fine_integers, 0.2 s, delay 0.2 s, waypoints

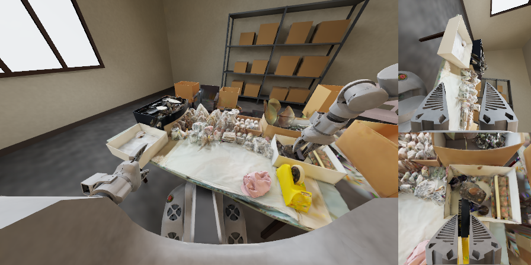R 195 -512 152, 22 -9 -97, -37 -93 0, 33. L 108 266 198, 92 1 -39, 39 -2 92, 119. Base. Camera -234 23 587, 81 0 -58, 0 -100 -1
19492,-51243,15156,30164,-5821,3696,3302,10756,26565,19833,15126,14861,10177,11890,0,0,0

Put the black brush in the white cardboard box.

18956,-54681,15059,30149,-5709,3709,2748,10762,26563,19844,15124,14859,10178,11878,0,7,1
